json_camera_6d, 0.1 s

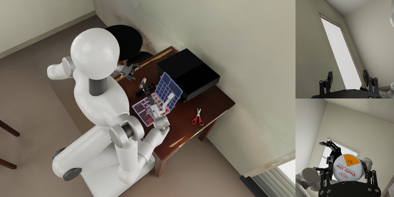R -21 -84 1266, -40 -92 4, 12 0 99, 66. L -67 -149 1194, 66 21 -72, -46 87 -16, 70. Camera 1284, 0 -51 -86
{"right": {"position": [-0.021, -0.084, 1.266], "rotation": [0.910, -0.400, -0.107, 0.116, -0.002, 0.993], "gripper": 0.066}, "left": {"position": [-0.067, -0.149, 1.194], "rotation": [-0.597, -0.438, -0.672, -0.459, 0.874, -0.163], "gripper": 0.070}}

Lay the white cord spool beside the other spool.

{"right": {"position": [-0.021, -0.082, 1.269], "rotation": [0.904, -0.411, -0.119, 0.133, 0.006, 0.991], "gripper": 0.051}, "left": {"position": [-0.067, -0.149, 1.194], "rotation": [-0.596, -0.438, -0.673, -0.458, 0.874, -0.162], "gripper": 0.071}}
